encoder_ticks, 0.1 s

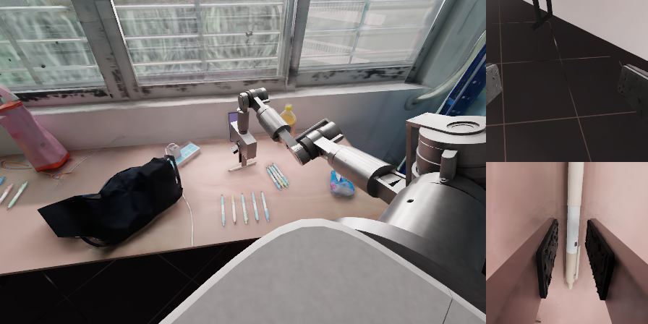R joints 156 -63 -104 -32 25 97 -88, 614 -571 35, 1 1 -100, 95 -30 1, 20. L joints -81 -89 104 -102 17 46 -20, 558 419 -47, 75 0 -67, 0 -100 -1, 94. Torso joints 311. Base. Head -43 44. Camera 46 -42 780, 53 -49 -69, -68 -73 0
3821,1332,860,1690,2329,3150,1042,20,1131,1033,3236,892,2238,2572,1823,94,311,0,0,2048,1564,2548

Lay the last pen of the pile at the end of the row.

3818,1332,860,1696,2329,3142,1039,21,1131,1033,3236,892,2238,2572,1823,94,311,0,0,2048,1566,2548
